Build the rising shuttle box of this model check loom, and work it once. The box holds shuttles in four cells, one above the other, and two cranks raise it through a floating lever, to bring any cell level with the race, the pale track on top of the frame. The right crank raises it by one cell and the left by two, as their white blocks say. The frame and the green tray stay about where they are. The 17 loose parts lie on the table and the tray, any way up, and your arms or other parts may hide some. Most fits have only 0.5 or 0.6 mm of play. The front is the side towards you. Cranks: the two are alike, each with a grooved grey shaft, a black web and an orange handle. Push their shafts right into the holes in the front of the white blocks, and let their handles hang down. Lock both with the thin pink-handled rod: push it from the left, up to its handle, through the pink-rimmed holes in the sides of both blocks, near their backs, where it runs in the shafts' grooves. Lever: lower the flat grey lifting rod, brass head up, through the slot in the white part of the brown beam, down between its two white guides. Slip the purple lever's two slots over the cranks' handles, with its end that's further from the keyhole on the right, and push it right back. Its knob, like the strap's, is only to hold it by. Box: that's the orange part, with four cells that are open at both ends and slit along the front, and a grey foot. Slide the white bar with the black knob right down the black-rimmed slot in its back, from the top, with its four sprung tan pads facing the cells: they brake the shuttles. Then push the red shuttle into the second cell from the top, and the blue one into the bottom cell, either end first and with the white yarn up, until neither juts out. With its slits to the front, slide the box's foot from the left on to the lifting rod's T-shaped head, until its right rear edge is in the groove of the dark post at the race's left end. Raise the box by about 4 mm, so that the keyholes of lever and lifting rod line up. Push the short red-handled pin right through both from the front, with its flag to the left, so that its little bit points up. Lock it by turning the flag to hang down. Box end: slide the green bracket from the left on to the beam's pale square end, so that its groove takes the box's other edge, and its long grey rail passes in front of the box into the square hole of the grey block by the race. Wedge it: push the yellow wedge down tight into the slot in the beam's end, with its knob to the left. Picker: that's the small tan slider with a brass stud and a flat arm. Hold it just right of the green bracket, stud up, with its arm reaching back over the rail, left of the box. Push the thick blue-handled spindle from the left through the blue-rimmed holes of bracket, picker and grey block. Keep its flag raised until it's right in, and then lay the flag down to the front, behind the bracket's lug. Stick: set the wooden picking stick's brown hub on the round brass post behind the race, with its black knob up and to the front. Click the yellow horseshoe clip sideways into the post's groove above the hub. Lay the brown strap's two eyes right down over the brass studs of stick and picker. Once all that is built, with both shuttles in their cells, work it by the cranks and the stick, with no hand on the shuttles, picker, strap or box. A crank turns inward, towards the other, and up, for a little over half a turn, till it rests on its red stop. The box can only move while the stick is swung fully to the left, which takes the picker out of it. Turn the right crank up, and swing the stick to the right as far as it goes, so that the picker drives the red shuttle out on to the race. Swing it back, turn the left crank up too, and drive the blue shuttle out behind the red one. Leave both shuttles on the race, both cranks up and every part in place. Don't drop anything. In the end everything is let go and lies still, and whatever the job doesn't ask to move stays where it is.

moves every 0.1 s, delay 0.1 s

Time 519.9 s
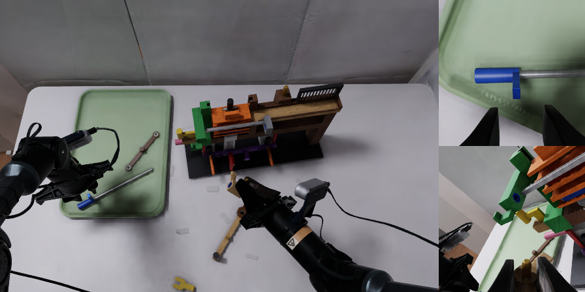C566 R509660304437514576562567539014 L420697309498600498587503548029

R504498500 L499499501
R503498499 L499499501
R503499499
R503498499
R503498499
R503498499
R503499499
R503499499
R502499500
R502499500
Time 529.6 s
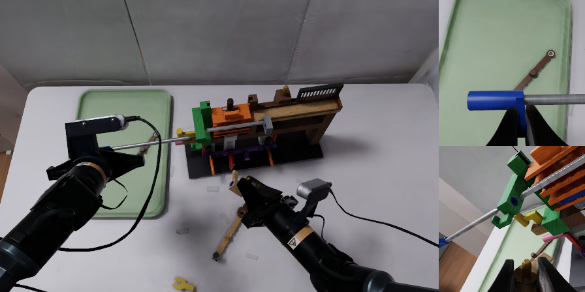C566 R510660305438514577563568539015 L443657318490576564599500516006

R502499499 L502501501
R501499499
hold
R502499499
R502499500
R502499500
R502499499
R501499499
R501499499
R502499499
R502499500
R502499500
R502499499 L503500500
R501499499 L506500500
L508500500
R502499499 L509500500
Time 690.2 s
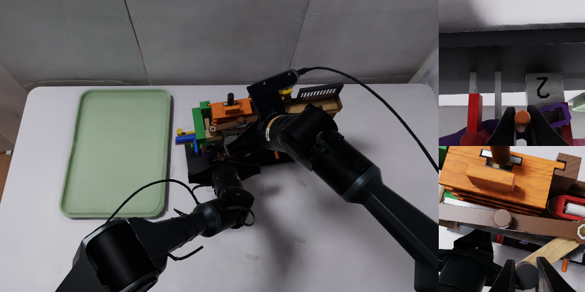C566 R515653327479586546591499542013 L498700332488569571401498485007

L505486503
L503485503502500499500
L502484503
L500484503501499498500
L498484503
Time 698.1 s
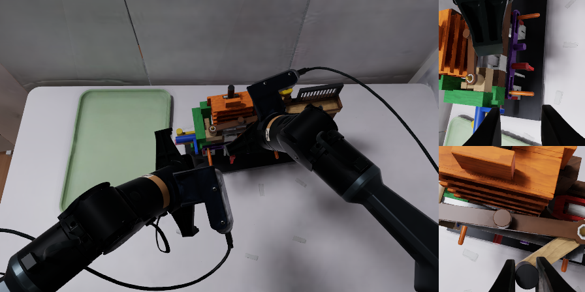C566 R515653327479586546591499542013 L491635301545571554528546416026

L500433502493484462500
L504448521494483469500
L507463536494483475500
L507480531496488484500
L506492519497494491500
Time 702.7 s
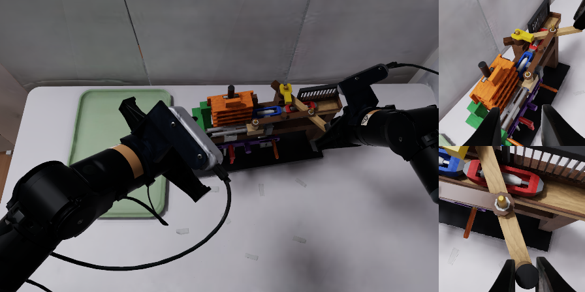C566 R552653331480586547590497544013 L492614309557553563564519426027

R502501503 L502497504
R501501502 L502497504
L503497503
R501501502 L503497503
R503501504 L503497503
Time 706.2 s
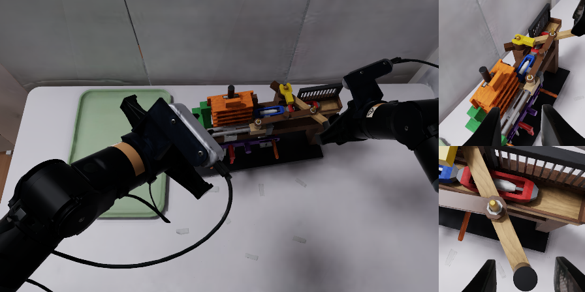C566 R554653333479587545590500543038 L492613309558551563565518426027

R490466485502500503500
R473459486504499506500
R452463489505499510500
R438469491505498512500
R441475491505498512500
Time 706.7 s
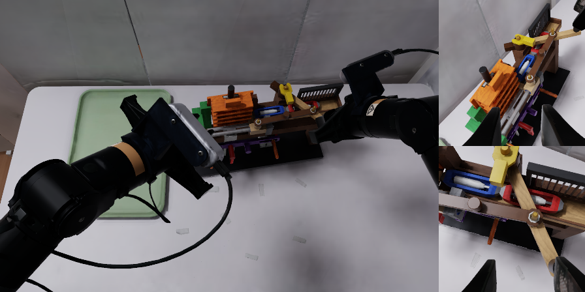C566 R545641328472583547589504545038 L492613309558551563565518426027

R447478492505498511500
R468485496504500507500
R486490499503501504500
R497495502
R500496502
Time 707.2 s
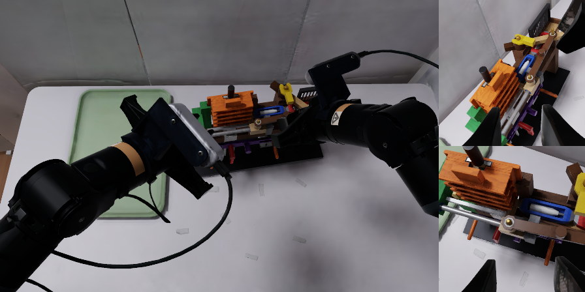C566 R528635325462578549587513548038 L492613309558551563565518426027

R501496502
R501496502
R501496502
R501496502
R501496503
R501496503
R501497502
R501497502
R501497502
R501497501
R501497501
R501497501
R501497501
R501497501
R500497501
R500498501
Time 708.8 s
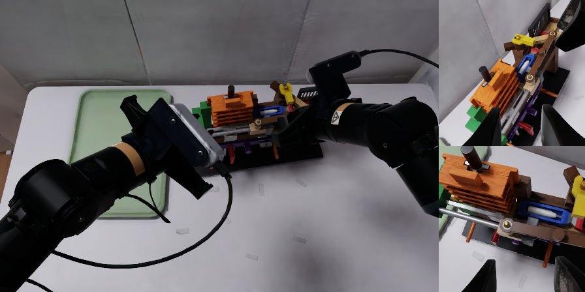C566 R528635325462578550587512547038 L492613309558551563565518426027

R500498500
hold
hold
hold
hold
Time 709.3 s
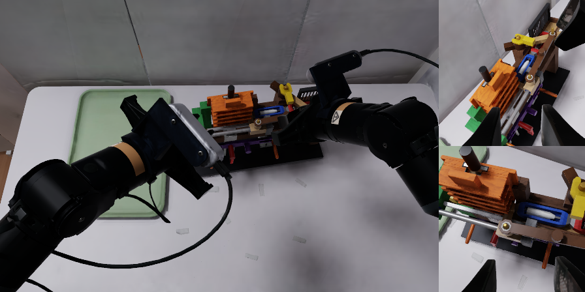C566 R529635326462578550587512547038 L492613309558551563565518426027

hold
hold
hold
hold
hold
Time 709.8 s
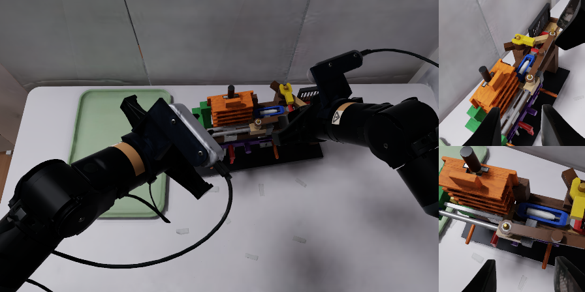C566 R529634326462578550587512547038 L492613309558551563565518426027

hold
hold
hold
hold
hold
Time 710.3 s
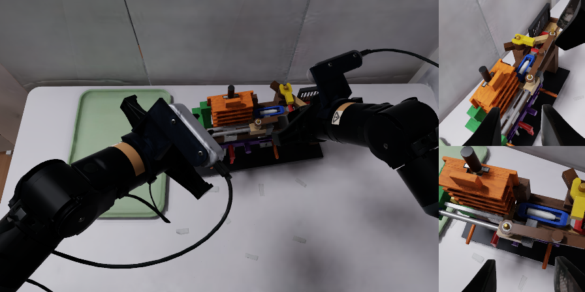C566 R529634326462577550587512547038 L492613309558551563565518426027

done
